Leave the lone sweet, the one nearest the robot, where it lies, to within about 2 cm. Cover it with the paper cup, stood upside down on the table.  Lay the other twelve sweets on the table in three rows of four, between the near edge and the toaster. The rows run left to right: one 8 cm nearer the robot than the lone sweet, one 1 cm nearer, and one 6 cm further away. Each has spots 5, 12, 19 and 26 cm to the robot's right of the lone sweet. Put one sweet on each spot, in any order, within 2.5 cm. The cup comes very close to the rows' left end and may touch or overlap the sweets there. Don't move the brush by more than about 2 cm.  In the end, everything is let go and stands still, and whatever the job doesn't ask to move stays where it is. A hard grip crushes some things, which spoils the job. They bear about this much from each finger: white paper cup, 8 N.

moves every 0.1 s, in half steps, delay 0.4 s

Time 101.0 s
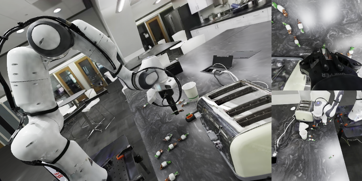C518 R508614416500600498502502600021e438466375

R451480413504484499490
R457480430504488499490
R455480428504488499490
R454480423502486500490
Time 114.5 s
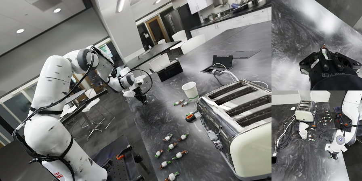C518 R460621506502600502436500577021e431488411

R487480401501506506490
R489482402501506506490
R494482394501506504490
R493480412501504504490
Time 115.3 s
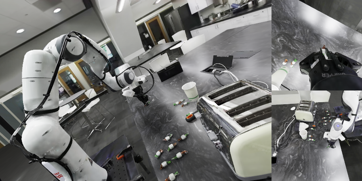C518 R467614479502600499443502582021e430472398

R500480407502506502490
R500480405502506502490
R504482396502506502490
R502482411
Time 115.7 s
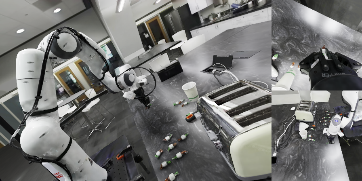C518 R469614467501600499446502584021e430468392

R502482409502506502490
R502482405502506502490
R504482396502506500490
R501482413
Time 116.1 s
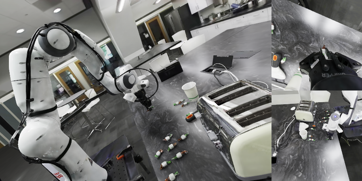C518 R471614456501600499448501585021e429465387

R502482409502506500490
R502482407502506500490
R505482398502506500490
R503482416
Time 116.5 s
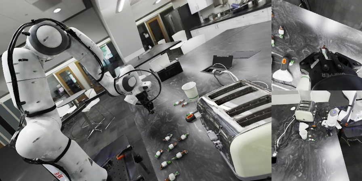C518 R473614444500600499451501587021e428462382

R504482412500506500490
R502484409500506500490
R505484400502506500490
R501484415
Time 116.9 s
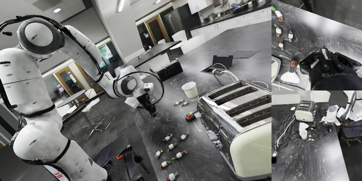C518 R476613432500600499454501589021e427460378

R504484412502506500490
R504484410500506500490
R505484400500506500490
R502484420
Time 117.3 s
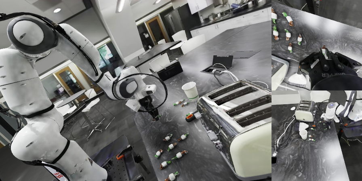C518 R478613421500600499456501590021e426458374

R503484416502506498490
R504486412502506498490
R505486402502506498490
R501486417
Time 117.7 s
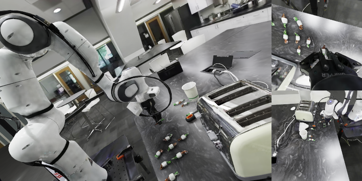C518 R481613409499600499459501591021e425457369

R501486415500506500490
R501486413
R505486404500506500490
R502486422
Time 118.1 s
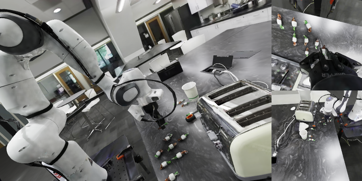C518 R483613397500600500462500593021e424456366

R503486418500506498490
R501486415502506498490
R504486406502506498490
R500486423
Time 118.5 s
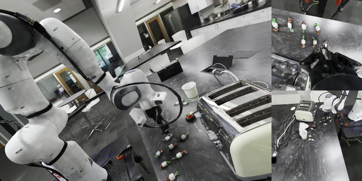C518 R486613384499600499465501594021e424455362

R500488419500506500490
R502490420500506500490
R506492410502506500490
R504492426
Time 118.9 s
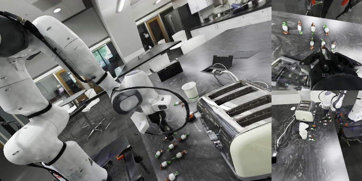C518 R488613374500600499468500595021e424455359

R506502424502506500490
R510512425
R512522425502504500490
R510522443
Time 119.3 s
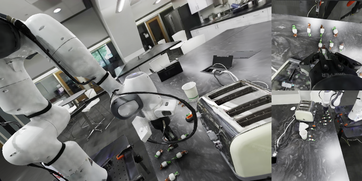C518 R490613362500600499471501596021e424455355

R507536459
R508542473
R507546479
R505544480
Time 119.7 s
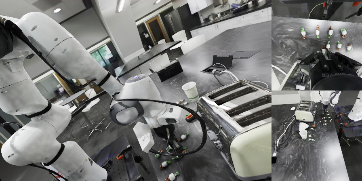C518 R491614351500600499473501596021e426456352

R504536482
R504530486
R503524490
R503522492
